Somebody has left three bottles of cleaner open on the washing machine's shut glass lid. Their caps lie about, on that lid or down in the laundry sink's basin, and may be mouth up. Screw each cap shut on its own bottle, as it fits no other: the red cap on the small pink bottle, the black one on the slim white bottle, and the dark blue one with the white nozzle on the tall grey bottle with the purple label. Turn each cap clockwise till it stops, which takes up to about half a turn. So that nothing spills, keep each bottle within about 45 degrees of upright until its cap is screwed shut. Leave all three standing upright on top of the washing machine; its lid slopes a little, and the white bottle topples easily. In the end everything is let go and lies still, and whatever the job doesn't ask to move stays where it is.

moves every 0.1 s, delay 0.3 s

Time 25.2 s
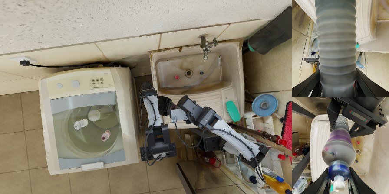C588 R549761239484598506498493600028 L538789241571567479525503597049

R492507501474573505490 L504496498
R492508502474573505490 L503497498
R492508503474573504490 L502497498
R492509504475573504490 L501498498
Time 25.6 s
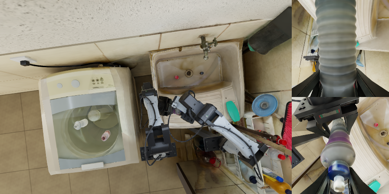C588 R549760238479598496561516577028 L539788241573565479525503597049

R493510505475573504490 L501498498
R493510506475574504490 L501498498
R500500500500500500490 L500497500498497499490
R500500500500500500490 L500497502497495498490
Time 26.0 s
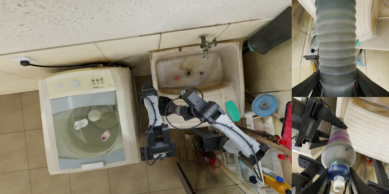C588 R548760236471595489592531523028 L540788240572565478528502596049

R500501501501497500490 L499497504498494498490
R500503500 L498499502498497500490
R500503500 L498500501498497500490
R499506500498503500490
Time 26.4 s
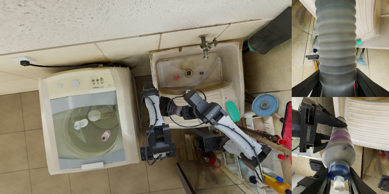C588 R549760236469594489594532511029 L541787240573564477528502596049

R498508499497506500490
R499508499493516500490
R499508499489526500490
R499508499486536501490
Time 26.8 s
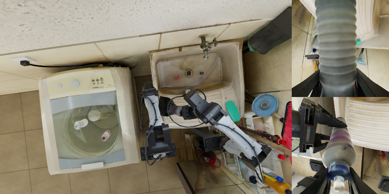C588 R548760236468594490594533511029 L540787240573564478527502596049

R500500500500500500490
R500500500500500500490 L501500503
L501500504
L500501503
